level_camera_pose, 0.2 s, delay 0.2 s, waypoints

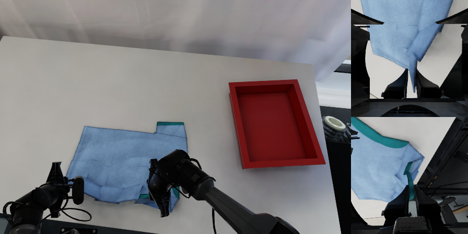R -66 751 99, -29 94 -20, 24 -13 -96, 12. L -366 805 138, -6 94 35, 2 35 -94, 16. Camera 893, 0 90 43, 100 0 0
R483688275471594480524487404012 L408701284494594535502535406016

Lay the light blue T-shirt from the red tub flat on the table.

R483700267469587462513464407000 L411696277495595530502530405033
